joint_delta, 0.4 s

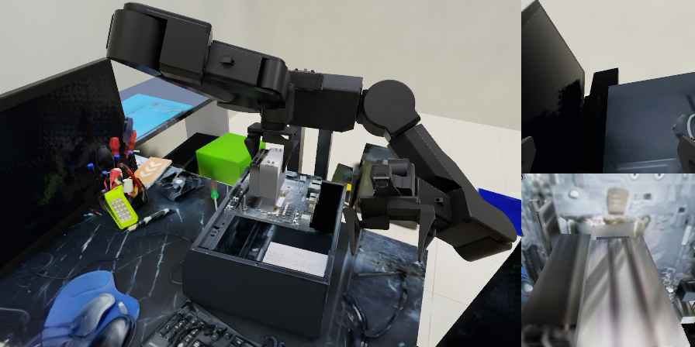R joints -123 13 94 -126 -79 68 62, 332 -43 323, 24 0 -97, -1 100 0, 66. L joints 39 -43 -38 136 11 36 -81, 539 217 333, 96 -2 -28, -10 -95 -29, 99. Torso joints 40. Base. Camera 959 139 744, -78 -26 -56, -31 95 0

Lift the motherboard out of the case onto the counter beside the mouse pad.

R515616498498521592494459 L500500500500500500500499 B500500500
